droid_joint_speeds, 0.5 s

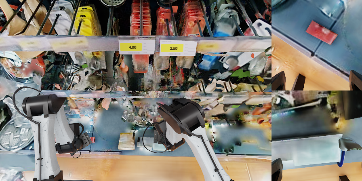R joints 32 153 44 34 13 35, 268 -158 173, 33 -6 -94, -8 -100 4, 98. L joints 9 156 31 50 -5 -26, 222 329 172, 23 13 -97, 57 -82 3, 77. Camera 48 -5 1131, 48 3 -88, 2 -100 -2

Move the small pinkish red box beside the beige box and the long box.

[-0.44, -0.10, -0.14, 0.08, -0.16, -0.45, 0.00, -0.10, 0.03, 0.15, -0.19, -0.09, -0.44, 0.22]
